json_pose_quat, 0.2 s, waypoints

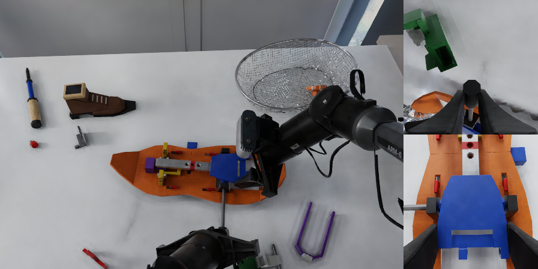R 393 -96 62, 4 57 -82, 99 -10 -2, 66. L 256 -44 59, 51 -38 -78, 9 92 -38, 15. Camera 83 -6 643, 56 -2 -83, -3 -100 0
{"right": {"position": [0.393, -0.096, 0.062], "rotation": [0.207, -0.711, -0.637, -0.215], "gripper": 0.066}, "left": {"position": [0.256, -0.044, 0.059], "rotation": [0.268, -0.007, 0.942, -0.202], "gripper": 0.015}}

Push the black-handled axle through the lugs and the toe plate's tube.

{"right": {"position": [0.394, -0.098, 0.062], "rotation": [0.199, -0.706, -0.644, -0.217], "gripper": 0.025}, "left": {"position": [0.261, -0.043, 0.058], "rotation": [0.260, -0.012, 0.944, -0.204], "gripper": 0.000}}
